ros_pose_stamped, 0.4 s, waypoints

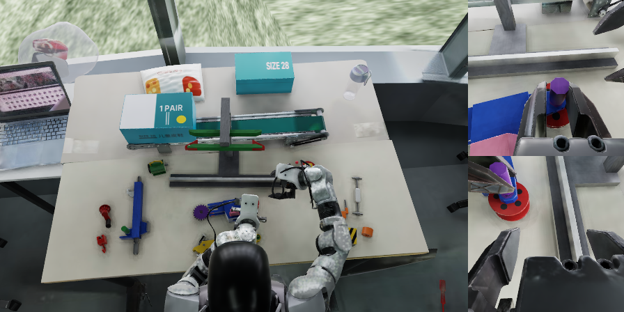R 357 -111 66, 13 71 -69, 99 -13 6, 68. L 315 -38 66, 85 -12 -50, -14 -99 0, 16. Camera -30 8 1063, 45 0 -90, -3 -100 -2
right_pose: {position: {x: 0.3569, y: -0.1115, z: 0.0658}, orientation: {x: -0.683, y: -0.615, z: -0.313, w: 0.240}}
right_gripper: {position: 0.0681}
left_pose: {position: {x: 0.3147, y: -0.0384, z: 0.0664}, orientation: {x: 0.865, y: -0.061, z: 0.496, w: 0.037}}
left_gripper: {position: 0.0156}

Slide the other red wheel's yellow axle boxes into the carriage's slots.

right_pose: {position: {x: 0.3571, y: -0.1110, z: 0.0659}, orientation: {x: -0.683, y: -0.615, z: -0.314, w: 0.239}}
right_gripper: {position: 0.0690}
left_pose: {position: {x: 0.3134, y: -0.0402, z: 0.0638}, orientation: {x: 0.866, y: -0.062, z: 0.495, w: 0.036}}
left_gripper: {position: 0.0000}
